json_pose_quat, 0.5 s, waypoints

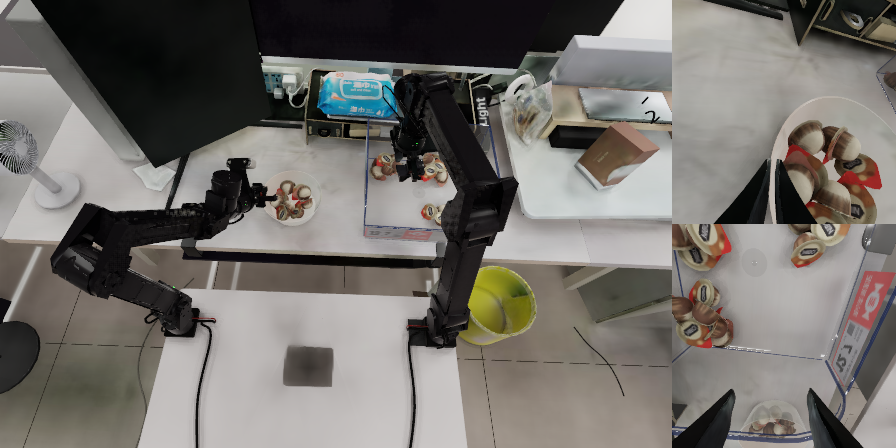R 349 -199 172, -1 5 -100, -99 -12 0, 53. L 346 148 57, 73 -35 -59, -19 -93 32, 5. Camera -177 -49 890, 46 0 -89, 4 -100 2
{"right": {"position": [0.349, -0.199, 0.172], "rotation": [0.015, -0.748, 0.664, 0.018], "gripper": 0.053}, "left": {"position": [0.346, 0.148, 0.057], "rotation": [0.190, 0.892, -0.017, 0.410], "gripper": 0.005}}

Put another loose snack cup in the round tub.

{"right": {"position": [0.331, -0.301, 0.080], "rotation": [-0.137, -0.694, 0.707, 0.011]}, "left": {"gripper": 0.000}}
